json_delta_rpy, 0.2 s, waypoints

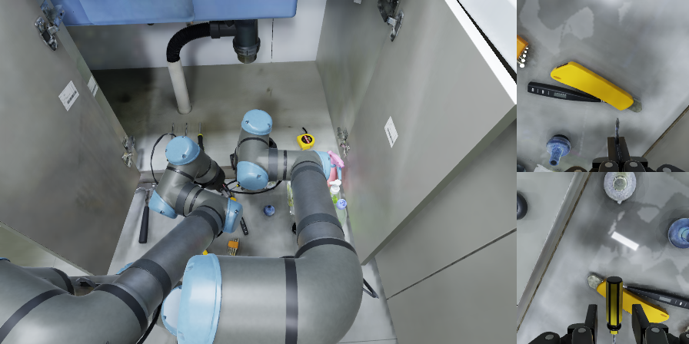R 395 -1 138, 3 16 -99, -87 -49 -11, 33. L 369 49 130, 14 -26 -96, 87 49 0, 3. Camera -132 -23 1007, 54 -4 -84, -7 -100 0

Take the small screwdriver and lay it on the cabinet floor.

{"right": {"position": {"x": 0.0, "y": -0.1, "z": -0.1}, "rotation": {"roll": 0.5, "pitch": 0.0, "yaw": 0.0}, "grip": 0.37}, "left": {"position": {"x": 0.0, "y": 7.2, "z": -6.5}, "rotation": {"roll": 0.4, "pitch": -0.1, "yaw": -1.3}, "grip": 0.00}}
